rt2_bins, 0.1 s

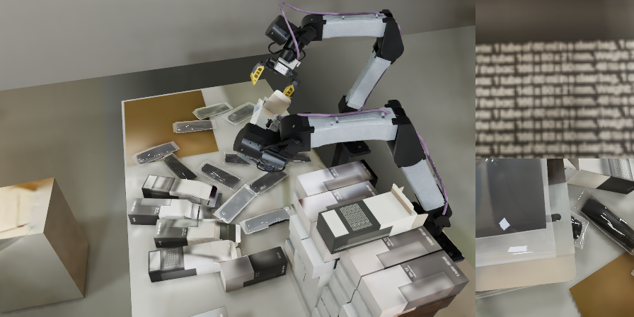R 326 -253 258, 66 42 -62, 75 -47 47, 94. L 445 -47 207, 5 -82 -57, -72 37 -59, 63. Camera 698 656 859, -21 -71 -68, -96 28 0

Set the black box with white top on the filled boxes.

0 131 123 129 141 130 129 1 128 128 128 128 128 128 94
